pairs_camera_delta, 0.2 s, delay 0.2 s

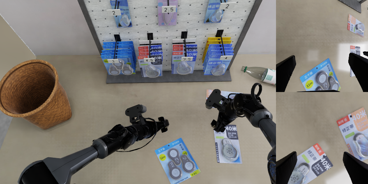R 340 105 859, 0 33 94, 61 -74 26, 88. L 70 136 834, 54 -3 84, 79 -33 -52, 99. Camera 927, -11 -48 -87

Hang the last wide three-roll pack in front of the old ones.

R: position x=+71 y=-72 z=+16 rotation rx=+1.1 ry=-9.9 rz=-16.3 grip=-1 | L: position x=+50 y=+80 z=-29 rotation rx=-21.3 ry=-9.5 rz=+0.6 grip=+1
